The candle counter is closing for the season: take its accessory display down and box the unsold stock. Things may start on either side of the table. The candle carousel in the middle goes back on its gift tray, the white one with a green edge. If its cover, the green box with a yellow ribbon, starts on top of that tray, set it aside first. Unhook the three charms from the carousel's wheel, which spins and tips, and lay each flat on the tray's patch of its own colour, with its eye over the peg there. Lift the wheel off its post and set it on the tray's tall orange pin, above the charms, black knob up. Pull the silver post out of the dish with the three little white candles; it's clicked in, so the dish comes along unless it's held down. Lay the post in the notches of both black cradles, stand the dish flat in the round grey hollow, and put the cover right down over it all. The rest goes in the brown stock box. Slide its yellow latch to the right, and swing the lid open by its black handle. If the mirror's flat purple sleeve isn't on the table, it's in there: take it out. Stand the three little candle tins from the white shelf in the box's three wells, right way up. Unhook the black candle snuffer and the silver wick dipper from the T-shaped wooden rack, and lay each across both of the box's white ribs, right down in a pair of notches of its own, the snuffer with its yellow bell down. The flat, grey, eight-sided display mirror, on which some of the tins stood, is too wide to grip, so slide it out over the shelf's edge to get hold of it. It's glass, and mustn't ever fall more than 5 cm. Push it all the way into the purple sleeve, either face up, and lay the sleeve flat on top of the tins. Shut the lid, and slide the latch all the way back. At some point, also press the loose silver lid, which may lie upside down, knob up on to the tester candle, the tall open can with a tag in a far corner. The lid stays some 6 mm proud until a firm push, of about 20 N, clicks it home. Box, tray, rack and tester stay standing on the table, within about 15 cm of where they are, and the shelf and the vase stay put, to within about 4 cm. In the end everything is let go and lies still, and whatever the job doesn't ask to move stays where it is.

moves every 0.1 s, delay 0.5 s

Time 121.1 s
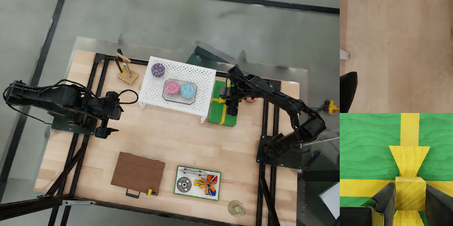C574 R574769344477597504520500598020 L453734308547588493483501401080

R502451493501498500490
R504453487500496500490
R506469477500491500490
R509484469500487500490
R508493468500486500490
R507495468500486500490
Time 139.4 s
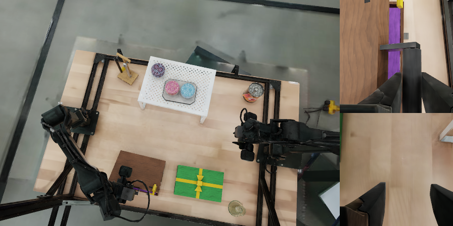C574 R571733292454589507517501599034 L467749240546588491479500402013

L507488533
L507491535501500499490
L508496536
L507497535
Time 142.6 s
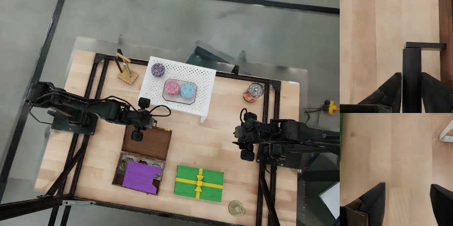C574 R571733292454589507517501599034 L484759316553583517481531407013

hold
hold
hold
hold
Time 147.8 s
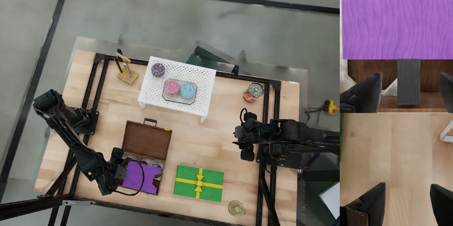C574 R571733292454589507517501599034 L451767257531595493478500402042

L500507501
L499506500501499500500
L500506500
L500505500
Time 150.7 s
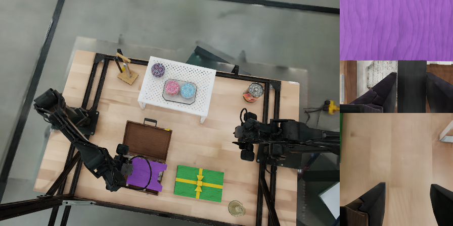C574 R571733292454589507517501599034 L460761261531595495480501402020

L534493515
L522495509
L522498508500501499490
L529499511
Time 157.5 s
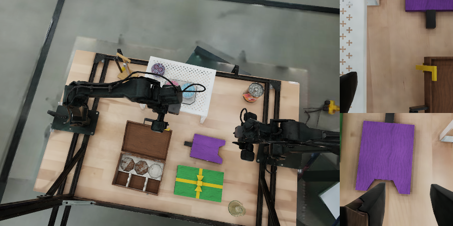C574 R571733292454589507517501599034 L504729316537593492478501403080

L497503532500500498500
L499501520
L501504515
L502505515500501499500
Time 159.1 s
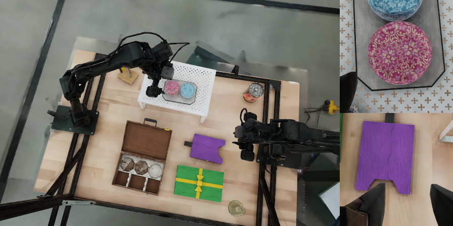C574 R571733292454589507517501599034 L500730348543590490475501403080

hold
hold
hold
L504506499
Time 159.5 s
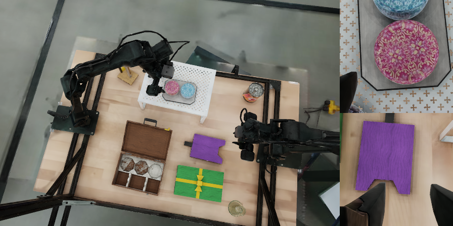C574 R571733292454589507517501599034 L501731350543590490475501403080

L509511498
L506509499
L505508499
L506508499
L506508500
L503505500
L503504499
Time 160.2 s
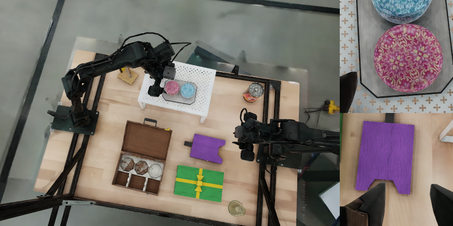C574 R571733292454589507517501599034 L503733349543590489474501403080

L503505499
L503505499
L503505500
L503505500
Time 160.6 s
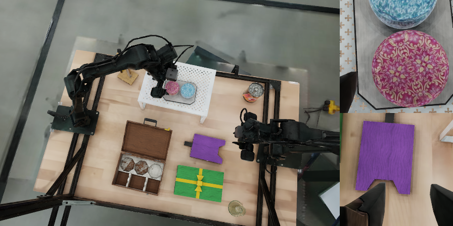C574 R571733292454589507517501599034 L505736349543590489474501403080

L503504500
L502504500
L501502499
hold
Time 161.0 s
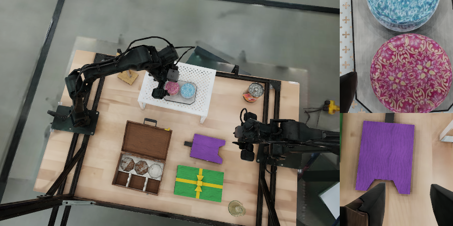C574 R571733292454589507517501599034 L506738349543590489475501403080

hold
hold
L500500500500500499473
L500500500500500499473
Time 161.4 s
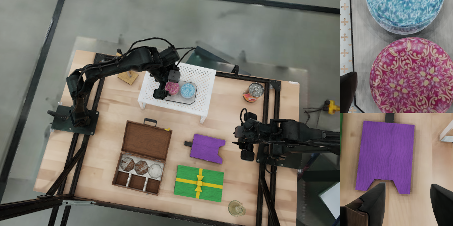C574 R571733292454589507517501599034 L507739349543590489475501403080

L499500500500500500483
L500501500500500500492
L500499499500500500492
L500501500500500500492
L499488493
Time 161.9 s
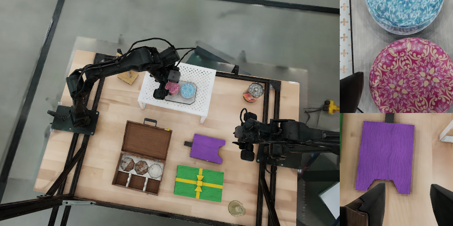C574 R571733292454589507517501599034 L507739349544589490475501403062

L496477486
L494483475
L492497468
L492505465500499500490
L493505465
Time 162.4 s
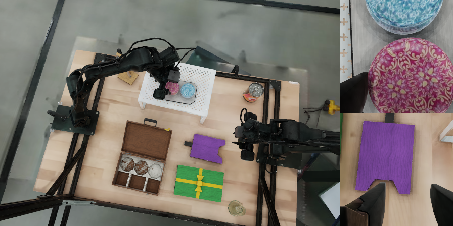C574 R571733292454589507517501599034 L507739348543590490475501403062

L492505465
L492506465499499500490
L492507465
L492507465
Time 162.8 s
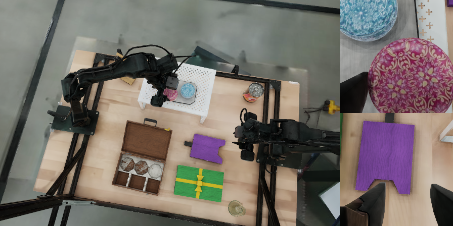C574 R571733292454589507517501599034 L505735338543589490475501403062

L492508467
L493508467
L492509465
L492510466500499501490
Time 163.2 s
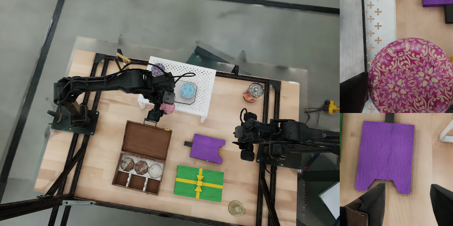C574 R571733292454589507517501599034 L502737323544589490476501403062

L492510467
L493509467
L493510467
L493511467
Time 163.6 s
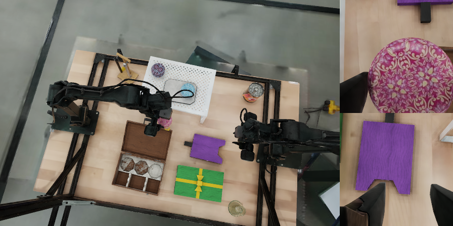C574 R571733292454589507517501599034 L499740309544589490476501403062

L493512467499499500490
L493512467
L493513467
L493514467
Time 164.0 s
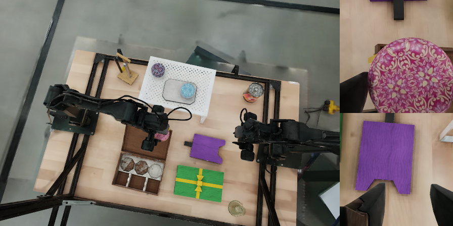C574 R571733292454589507517501599034 L496744296543590491477501403062

L493514468
L493514468
L494514470
L495511475499499500490
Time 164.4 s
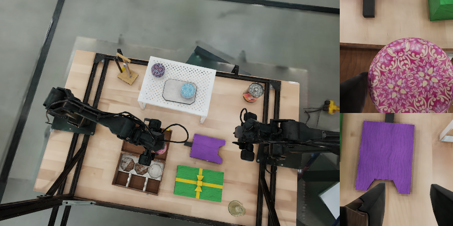C574 R571733292454589507517501599034 L493750280543590491477501403062

L495509480
L498510487
L499510491
L499511495
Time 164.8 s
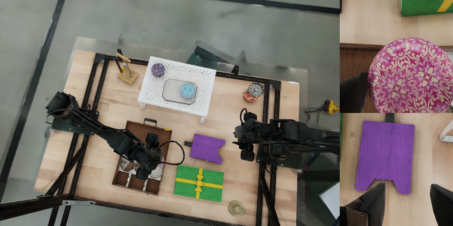C574 R571733292454589507517501599034 L490756267543590491477501403062

L499508496
L499506497
L500505498
L500505498
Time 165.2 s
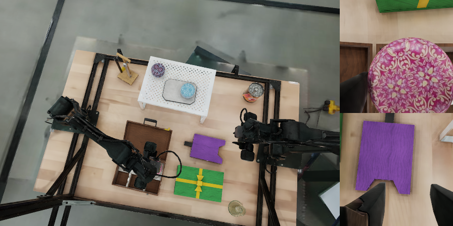C574 R571733292454589507517501599034 L489760261543590491478500402062

L500504497
L500504497
L499503498
L500503500
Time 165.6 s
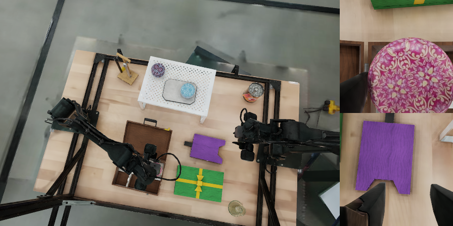C574 R571733292454589507517501599034 L489762260543590491478500402062

L500501499
hold
hold
hold
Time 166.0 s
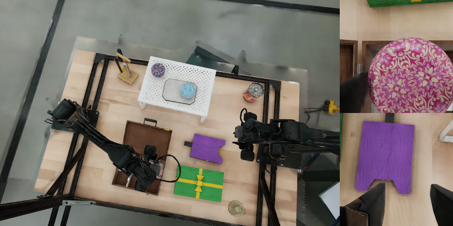C574 R571733292454589507517501599034 L488764259543590491478500402062

hold
L500507499
L500516499
L500520500
L500517501
L499513500
L499507500
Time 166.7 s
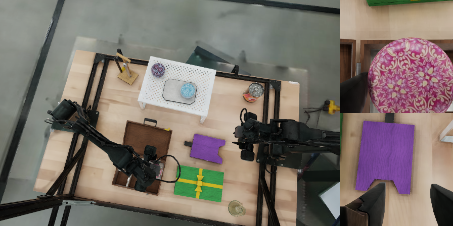C574 R571733292454589507517501599034 L488765259543590491478500402062

L500506500
L500507501
L500507501
L500506501
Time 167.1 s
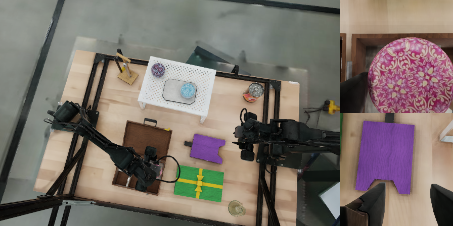C574 R571733292454589507517501599034 L488772259543590491478500402062

L500506500501500499490
L500506500
L500505500
L499504501
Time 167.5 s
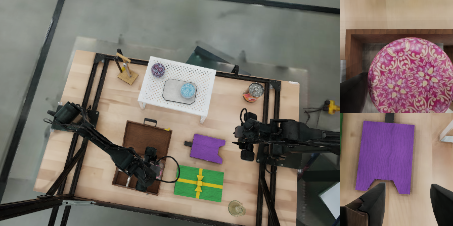C574 R571733292454589507517501599034 L488774259543590491478500402062

L500501500500500500514
L500501500500500500507
hold
L499502502
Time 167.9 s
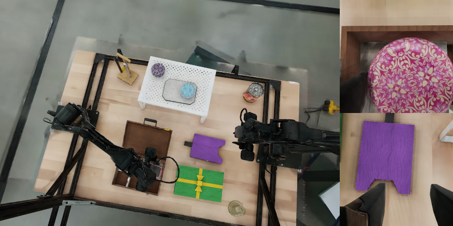C574 R571733292454589507517501599034 L488777259544589491478501402062

hold
hold
hold
hold
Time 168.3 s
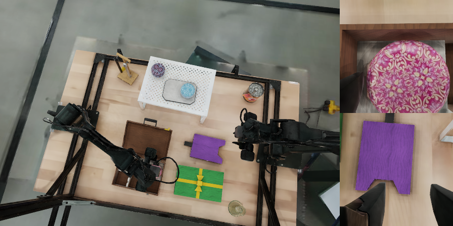C574 R571733292454589507517501599034 L488777258544589491478501402069

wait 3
L500483501
L500465502
L505459515500499500513
L510463528500499499513
L512472533500499499508
L512478531
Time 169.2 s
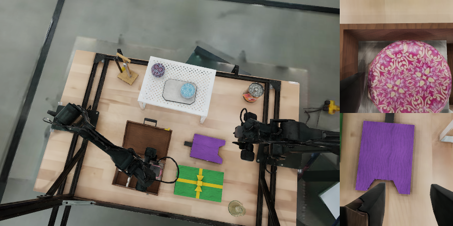C574 R571733292454589507517501599034 L488775259544589491478501402068

L511481529499500498500
L510482529
L511483530
L511483530500499499500
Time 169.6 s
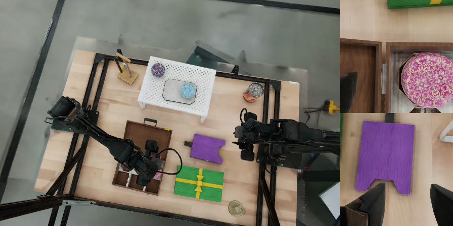C574 R571733292454589507517501599034 L491762267544589492480502402080

L512484531
L512484530500499498500
L512483530
L512483531
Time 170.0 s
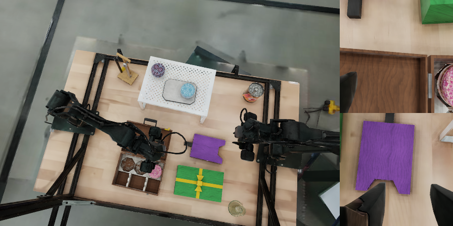C574 R571733292454589507517501599034 L496754281546588492481501402080

L512485531499500499500
L512485531500500498500
L512487531500499498500
L512486532
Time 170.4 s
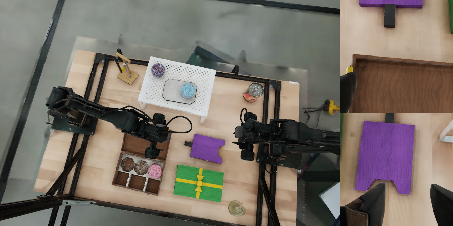C574 R571733292454589507517501599034 L500748292547588493483502402080

L512486532
L513487533500500498500
L513488532
L513488533500499498500
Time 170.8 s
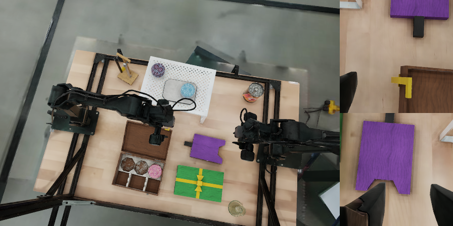C574 R571733292454589507517501599034 L504743305549587493483501401080

L513489532
L513490533500499499500
L512491531
L508494520500500499500
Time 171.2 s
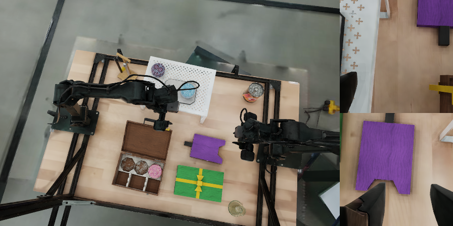C574 R571733292454589507517501599034 L509737321551586493484501401080

L506496515
L507495514500500498500
L507495515
L505496512
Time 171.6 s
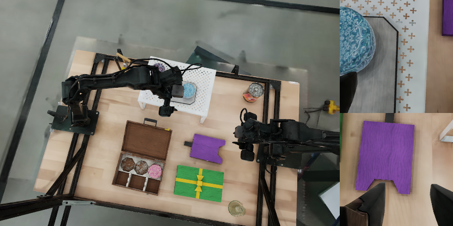C574 R571733292454589507517501599034 L514734334552585494486501401080

L504497509
L504498507
L503497506
L503498505
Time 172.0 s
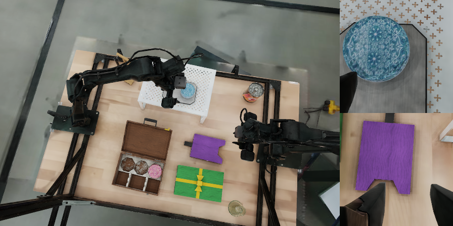C574 R571733292454589507517501599034 L516732341553585494487502401080

L503498504499499499500
L502498504
L502499504
L502498504
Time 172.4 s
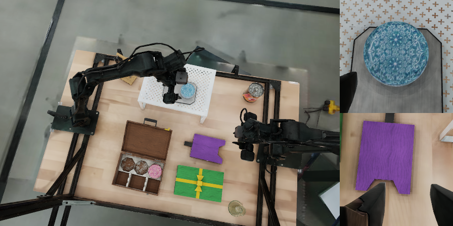C574 R571733292454589507517501599034 L517732344553585494486501401080

L502498502
hold
hold
hold
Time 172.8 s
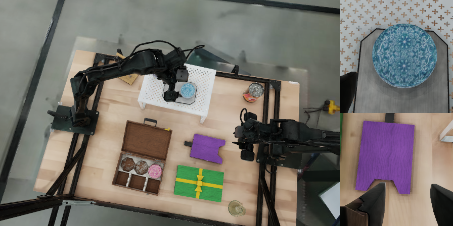C574 R571733292454589507517501599034 L518731346553584494487501401080

hold
hold
hold
hold
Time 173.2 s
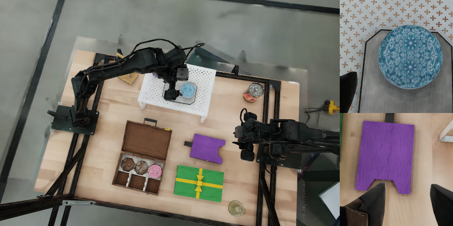C574 R571733292454589507517501599034 L518731347554584494488501401080

L505506499
L508511498
L509513498
L508512499
L506509499
L503505499
L503504500
L503505500
L503505500
